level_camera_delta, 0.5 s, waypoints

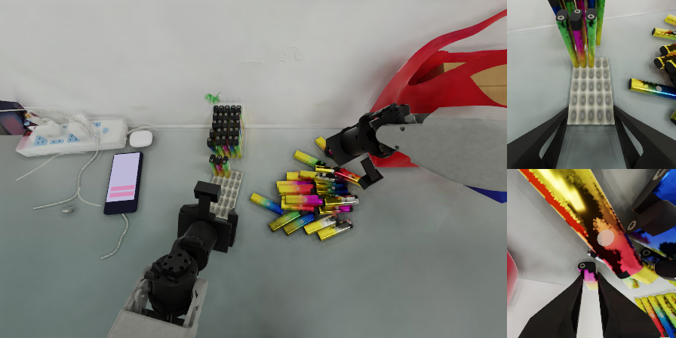R 195 518 298, -18 93 33, -88 0 -48, 23. L -86 518 143, 15 70 70, 98 1 -22, 69. Camera 532, -1 90 43, 100 1 0

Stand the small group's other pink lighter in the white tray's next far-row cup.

R480460486498502516489 L500502498499500500496
